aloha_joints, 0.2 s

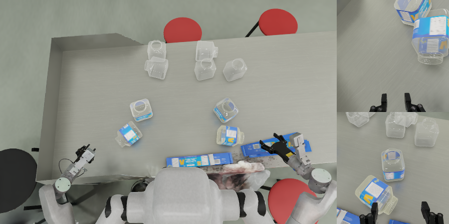R joints -53 30 76 -127 33 44 68, 254 -425 293, 75 34 -57, 41 -91 -2, 70. L joints 71 32 -69 -128 -20 12 -52, 258 440 197, 72 -20 -66, -57 -72 -40, 29. Camera 80 37 1279, 32 0 -95, -4 -100 -1
[1.233, 0.561, -1.200, -2.236, -0.353, 0.215, -0.904, 0.41, -0.918, 0.518, 1.328, -2.216, 0.581, 0.765, 1.190, 1.00]

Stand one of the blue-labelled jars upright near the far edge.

[1.219, 0.603, -0.987, -2.290, -0.159, 0.181, -0.743, 0.41, -0.918, 0.518, 1.328, -2.216, 0.581, 0.765, 1.190, 1.00]
